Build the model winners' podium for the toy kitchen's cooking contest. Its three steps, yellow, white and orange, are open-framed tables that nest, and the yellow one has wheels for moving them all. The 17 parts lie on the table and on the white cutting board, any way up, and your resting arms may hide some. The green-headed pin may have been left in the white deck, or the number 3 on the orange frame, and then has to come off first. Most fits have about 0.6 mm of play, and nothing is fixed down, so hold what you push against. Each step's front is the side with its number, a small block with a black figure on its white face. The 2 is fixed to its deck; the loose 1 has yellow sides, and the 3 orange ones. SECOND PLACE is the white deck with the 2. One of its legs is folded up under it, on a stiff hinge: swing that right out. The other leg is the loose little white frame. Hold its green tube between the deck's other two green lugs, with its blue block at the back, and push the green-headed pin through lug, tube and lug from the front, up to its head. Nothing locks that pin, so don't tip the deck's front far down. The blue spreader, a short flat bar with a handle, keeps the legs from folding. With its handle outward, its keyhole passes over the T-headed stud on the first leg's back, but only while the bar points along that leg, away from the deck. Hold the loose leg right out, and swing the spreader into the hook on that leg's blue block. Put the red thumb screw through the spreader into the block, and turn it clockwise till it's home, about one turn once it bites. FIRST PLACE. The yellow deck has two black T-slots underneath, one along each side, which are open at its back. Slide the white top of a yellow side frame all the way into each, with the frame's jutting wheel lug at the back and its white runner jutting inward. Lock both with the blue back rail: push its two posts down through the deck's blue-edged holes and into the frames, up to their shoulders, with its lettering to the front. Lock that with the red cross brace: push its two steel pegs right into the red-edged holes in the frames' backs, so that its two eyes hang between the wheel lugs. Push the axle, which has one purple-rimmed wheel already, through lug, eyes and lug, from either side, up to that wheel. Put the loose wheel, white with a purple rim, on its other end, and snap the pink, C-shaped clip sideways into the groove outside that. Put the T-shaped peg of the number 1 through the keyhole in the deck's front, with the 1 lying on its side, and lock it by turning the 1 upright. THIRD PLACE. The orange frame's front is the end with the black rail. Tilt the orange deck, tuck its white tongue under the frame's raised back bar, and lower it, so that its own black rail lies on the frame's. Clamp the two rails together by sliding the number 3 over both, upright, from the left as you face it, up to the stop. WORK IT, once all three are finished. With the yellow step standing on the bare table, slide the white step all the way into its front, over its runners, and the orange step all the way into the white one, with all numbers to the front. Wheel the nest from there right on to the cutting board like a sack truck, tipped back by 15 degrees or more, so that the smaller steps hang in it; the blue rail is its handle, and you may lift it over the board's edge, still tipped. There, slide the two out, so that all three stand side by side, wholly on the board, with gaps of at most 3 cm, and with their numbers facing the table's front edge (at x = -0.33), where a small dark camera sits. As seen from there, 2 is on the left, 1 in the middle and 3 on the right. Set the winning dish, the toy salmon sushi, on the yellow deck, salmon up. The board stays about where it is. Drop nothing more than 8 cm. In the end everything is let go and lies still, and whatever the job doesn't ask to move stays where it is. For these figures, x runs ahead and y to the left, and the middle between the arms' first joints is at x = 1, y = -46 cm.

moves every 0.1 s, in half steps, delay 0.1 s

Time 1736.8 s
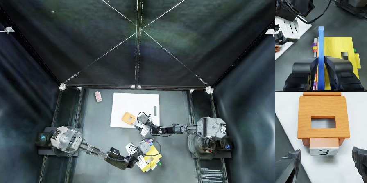C565 R502792333430560540549499587056 L515772284549579537439501579010

R501502496
R501502496
hold
R501502496
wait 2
R501502498
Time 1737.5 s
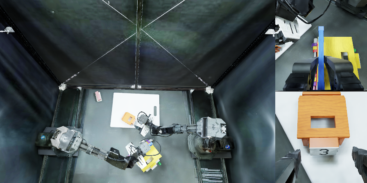C565 R502792333431560540549499587056 L515772284549579537439501579010

R501502496
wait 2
R501502496
hold
R500508500
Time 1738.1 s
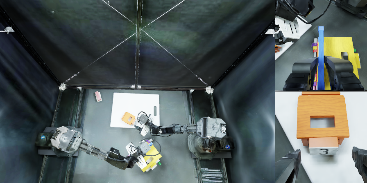C565 R502792334431560540550500587056 L515772284549579537439501579010

R499514502
R496526502
R495534503
R492534507
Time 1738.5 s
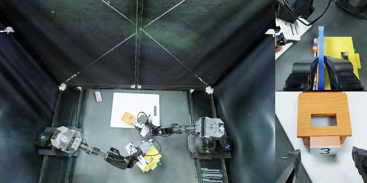C565 R501795333431560540550500587056 L515772284549579537439501579010

R489532507
R488524508
R488516511
R488512511
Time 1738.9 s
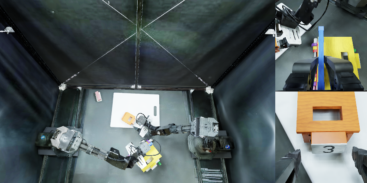C565 R500800333431561539549500587056 L515772284549579537439501579010

R490512512
R493508512
R494504511
R495500509
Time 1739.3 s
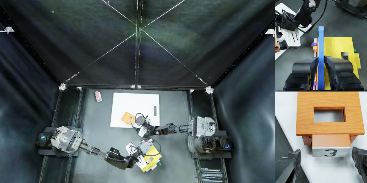C565 R499802334431561539549500587056 L515772284549579537439501579010

R498500509
R501500508
R501498506
R502498507
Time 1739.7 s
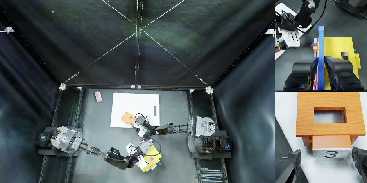C565 R498803334431561539549500587056 L515772284549579537439501579010

R501498506
R501498506
R502498504
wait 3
R502498504
hold
R502498504
R502498504
hold
hold
R500498503503498500460
R497496503503498500460
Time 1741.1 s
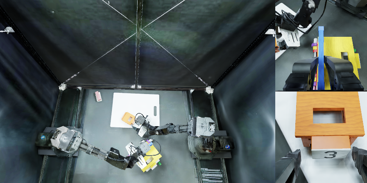C565 R498803334431560539549500587049 L515772284549579537439501579010

R499496504500500500460
R499496502500500500462
R499496502500500500462
R499498502500500500462
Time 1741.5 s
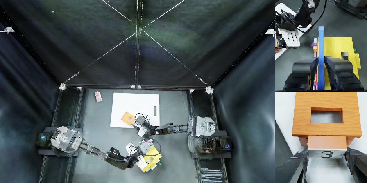C565 R498803335431560539549499587039 L515772284549579537439501579010

hold
hold
hold
hold
R499496502
hold
R497496500
R497496500
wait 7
R499488504
R498478509500500503490
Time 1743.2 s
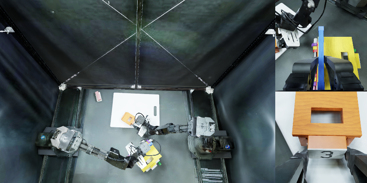C565 R498802335431561539549499587039 L515772284549579537439501579010

R498472509
R497466507
R497474503
R499480502
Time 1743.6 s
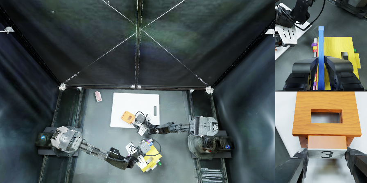C565 R498798336430560539549499587039 L515772284549579537439501579010

R499488502
R499494502
R501502498
R501510496500500497490
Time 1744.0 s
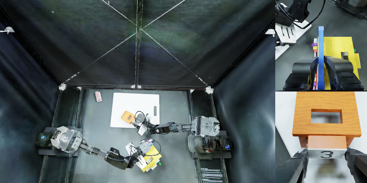C565 R498797336430560539549500587039 L515772284549579537439501579010

R502510494
R502510494
R499508494
R499508494
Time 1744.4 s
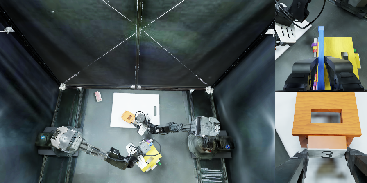C565 R498797336431560540550500587039 L515772284549579537439501579010

R499506494
R499508494
R499508494
R499508494
R499508494
R499508494
R499508494
R498506496
R499508494
R501508496
R499508494
R508514496
R520518498503500497490
R530502511504504501490
R536488522506508505490
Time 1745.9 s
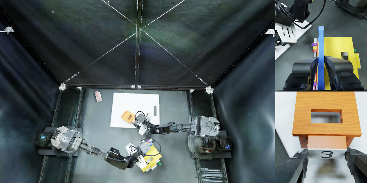C565 R499797336431560540549499587039 L515772284549579537439501579010

R550474533507514508490
R563470543506520505490
R583474534503526503490
R596478521502530501490
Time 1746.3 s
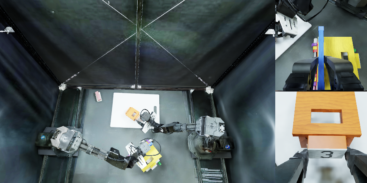C565 R507793341432555548557498582040 L515772284549579537439501579010

R616490504500538500490
R627496490498542499490
R630506464500544497490
R629512445500544497490
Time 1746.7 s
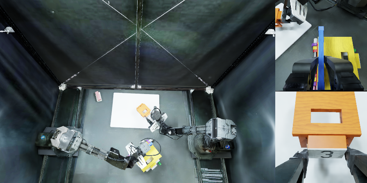C565 R526789343445554563575499567040 L515772284549579537439501579010

R622516426500540497490
R616514417500536497490
R608518408501530493490
R601520401502526491490
